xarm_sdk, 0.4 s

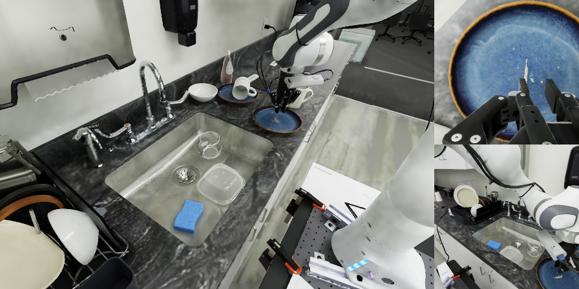R 420 -338 79, -1 1 -100, 64 77 0, 26. Camera 203 456 543, 42 -63 -66, -81 -59 5
arm.set_servo_cartesian([420.5, -337.7, 78.6, 180.0, -0.6, 140.4])
arm.set_gripper_position(248)

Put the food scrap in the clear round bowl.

arm.set_servo_cartesian([425.9, -342.9, 75.8, 180.1, -0.2, 141.0])
arm.set_gripper_position(250)
